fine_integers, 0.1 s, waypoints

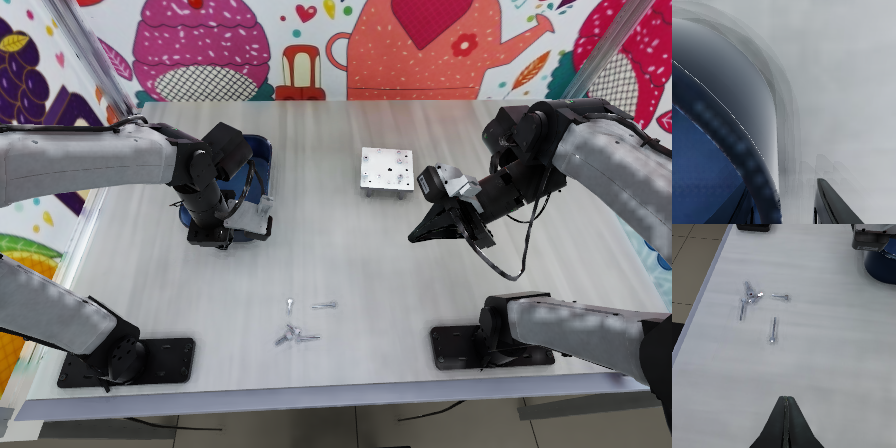R 125 -157 174, -15 78 -61, 99 17 -2, 0. L 215 168 31, 6 1 -100, -100 5 -6, 31. Camera -123 -12 609, 53 -5 -85, -5 -100 3
12489,-15722,17386,-15123,-17734,-7221,0,21480,16830,3118,-21370,22349,-538,3062

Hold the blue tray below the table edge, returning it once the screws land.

12546,-15718,17394,-15217,-17755,-7197,0,21657,17107,3094,-21582,22195,-604,0
